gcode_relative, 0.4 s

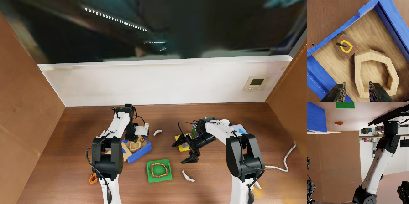R 278 -39 164, -35 89 -30, -93 -35 5, 87. L 399 200 97, -1 -17 -99, -100 4 0, 22. Camera -49 68 882, 69 2 -72, 0 -100 -3

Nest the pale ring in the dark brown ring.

T1 G91 G1 X0.0 Y0.0 Z0.0 A0.0 B0.0 C0.0 S87.6
T2 G91 G1 X0.5 Y2.2 Z-9.6 A0.0 B-0.2 C0.4 S22.0
